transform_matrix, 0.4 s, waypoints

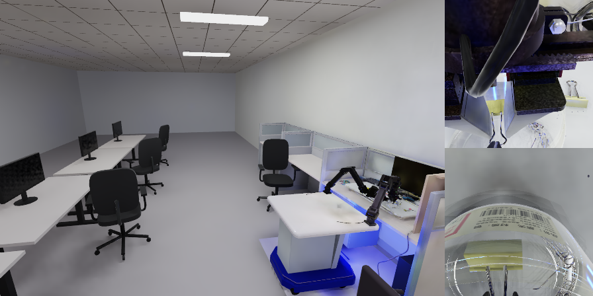R 393 -130 98, 8 -3 -100, -15 -99 2, 12. L 343 -124 134, 95 -23 -22, -23 -97 5, 0. Camera -1530 -1746 1122, 14 96 -24, 99 -14 0
right matrix: 0.985 -0.150 0.082 0.393 -0.148 -0.989 -0.031 -0.130 0.086 0.018 -0.996 0.098; gripper: 0.012
left matrix: 0.226 -0.227 0.947 0.343 -0.007 -0.973 -0.232 -0.124 0.974 0.045 -0.221 0.134; gripper: 0.000

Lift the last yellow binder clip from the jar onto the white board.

right matrix: 0.984 -0.150 0.100 0.387 -0.149 -0.989 -0.023 -0.130 0.103 0.008 -0.995 0.164; gripper: 0.008
left matrix: 0.253 -0.241 0.937 0.340 -0.063 -0.970 -0.233 -0.123 0.966 0.000 -0.260 0.118
